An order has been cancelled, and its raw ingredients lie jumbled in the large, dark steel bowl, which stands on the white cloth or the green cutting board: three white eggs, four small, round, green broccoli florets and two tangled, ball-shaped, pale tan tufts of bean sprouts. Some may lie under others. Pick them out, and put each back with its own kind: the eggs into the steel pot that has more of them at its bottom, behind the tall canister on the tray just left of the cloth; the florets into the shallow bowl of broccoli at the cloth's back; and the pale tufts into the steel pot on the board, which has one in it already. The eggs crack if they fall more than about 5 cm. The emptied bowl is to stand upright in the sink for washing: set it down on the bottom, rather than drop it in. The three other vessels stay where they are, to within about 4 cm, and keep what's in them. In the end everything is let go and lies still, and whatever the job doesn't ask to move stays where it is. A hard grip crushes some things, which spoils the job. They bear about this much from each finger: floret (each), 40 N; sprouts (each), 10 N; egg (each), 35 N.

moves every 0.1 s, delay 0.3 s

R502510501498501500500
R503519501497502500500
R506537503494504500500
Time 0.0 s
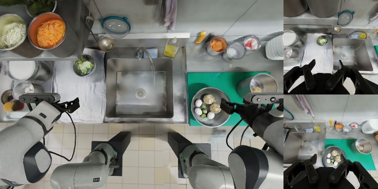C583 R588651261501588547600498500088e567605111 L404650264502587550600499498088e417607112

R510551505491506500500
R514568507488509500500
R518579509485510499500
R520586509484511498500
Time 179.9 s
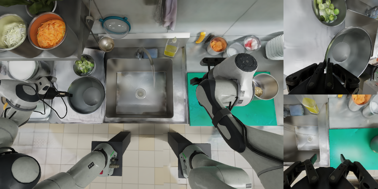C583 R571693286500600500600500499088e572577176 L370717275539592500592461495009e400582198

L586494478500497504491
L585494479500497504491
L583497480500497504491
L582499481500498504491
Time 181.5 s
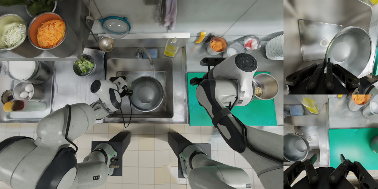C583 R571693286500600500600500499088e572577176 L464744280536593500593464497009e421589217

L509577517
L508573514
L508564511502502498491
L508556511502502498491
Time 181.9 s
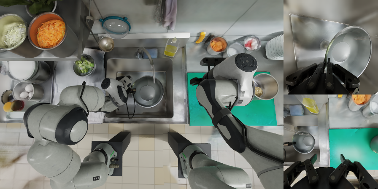C583 R571693286500600500600500499088e572577176 L467768286536593499593464499009e419608239

L509541511503502498491
L509529512503502498491
L509517513503502498491
L509508512503502498491
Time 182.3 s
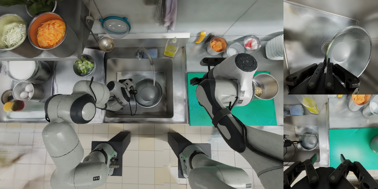C583 R571693286500600500600500499088e572577176 L467795286535594498594465501009e417632252

L508504512503503498491
L508503511503503498491
L508502510503503498491
L508503509502503498491
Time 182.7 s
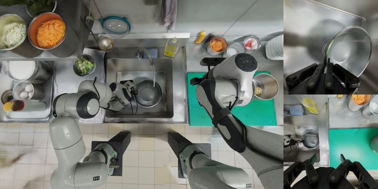C583 R571693286500600500600500499088e572577176 L467805287535594498594465501009e416643255

L509498509502503498491
L508496508502502498491
L508495506502502498491
L508495506502502498491
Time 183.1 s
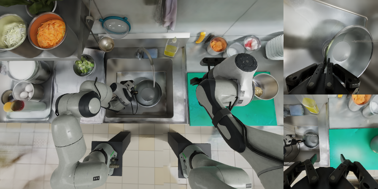C583 R571693286500600500600500499088e572577176 L467809287536593499593464500009e416647256

L508495506502502498491
L508495506502502498491
L508495506502502498491
L508495506502502498491
L508495506502502498491
L508495506502502498491
L508495506502502498491
L508495506502502498491
L508495506502502498527
L508495506502502498527
L508495506502502498527
L508494506502502499517
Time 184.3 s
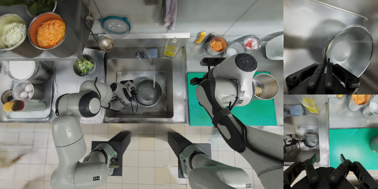C583 R571693286500600500600500499088e572577176 L467809288536593499593464500009e416647256

L503483506501501499505
L497472505
L490454502
L483436499
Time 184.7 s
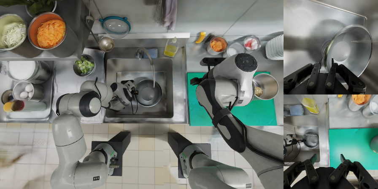C583 R571693286500600500600500499088e572577176 L467810288536593499593464498036e416648256

L482415491499499502500
L483399482499499505500
L486390475499499508500
L489386470499499510500
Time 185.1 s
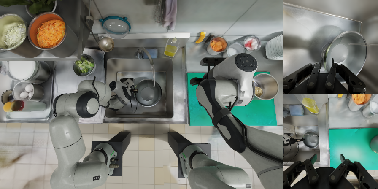C583 R571693286500600500600500499088e572577176 L467803293536593502593464497036e416641254

L490387468500498512540
L489388468500498513540
L490391469501497513540
L490393471501497512539
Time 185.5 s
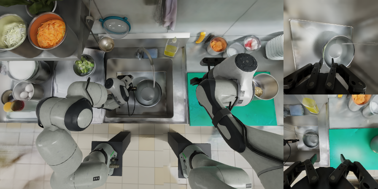C583 R571693286500600500600500499088e572577176 L465777292531595504595469495036e420617244

L490404472501497510526
L489416473501496508514
L488436475500496506500
L488452478500496504500
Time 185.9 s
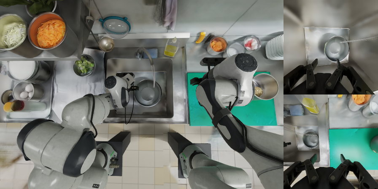C583 R571693286500600500600500499088e572577176 L466751289520598505598480494074e431595224

L489471481499497502500
L491483484499498501500
L492491486498498501500
L494493487498498501500
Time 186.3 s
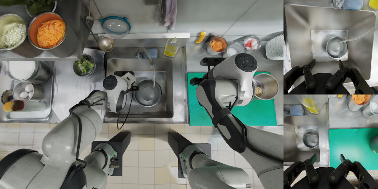C583 R571693286500600500600500499088e572577176 L465730286513599508599487495088e429583204

L495492488
L495492489
L496492490
L497492492
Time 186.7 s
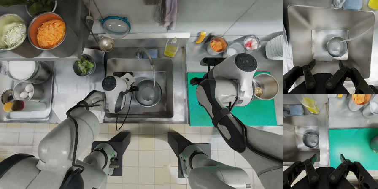C583 R571693286500600500600500499088e572577176 L464728285513599508599488495088e428582202

L498494495
L499496497
hold
hold
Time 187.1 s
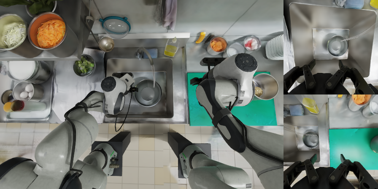C583 R571693286500600500600500499088e572577176 L463727283512599507599488497088e427581200

L501503502
L501503502
L501503502
L501503502
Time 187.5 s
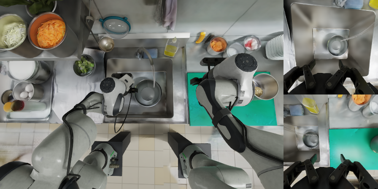C583 R571693286500600500600500499088e572577176 L463726282512599507599488497088e426581198

L501503502
L501503502
L501503502
L501503502
L501502502
L501502503
L501501503
L501500504
L501500504
L501500503
hold
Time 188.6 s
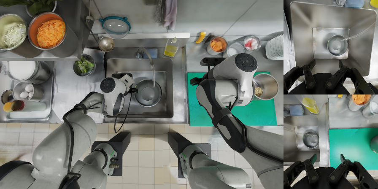C583 R571693286500600500600500499088e572577176 L463727281512599506599488497088e427581198

hold
hold
hold
hold
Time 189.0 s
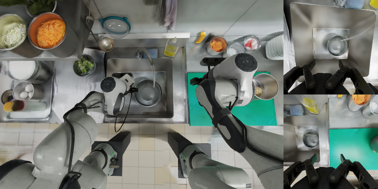C583 R571693286500600500600500499088e572577176 L463727282512599506599488497088e427581199

hold
hold
hold
hold
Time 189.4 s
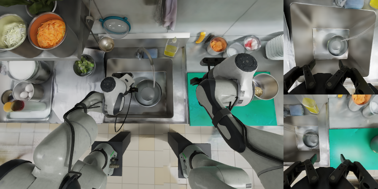C583 R571693286500600500600500499088e572577176 L463727282512599507599488497088e427581199

hold
hold
hold
hold
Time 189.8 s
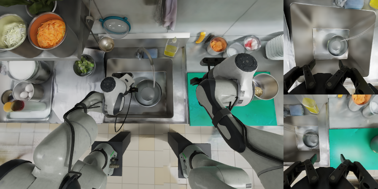C583 R571693286500600500600500499088e572577176 L463727282512599507599488497088e427581199

hold
hold
hold
hold
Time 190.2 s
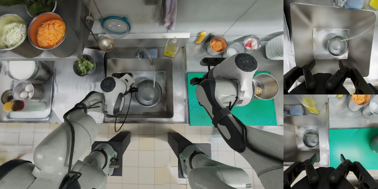C583 R571693286500600500600500499088e572577176 L463727282512599507599488497088e427581199

done
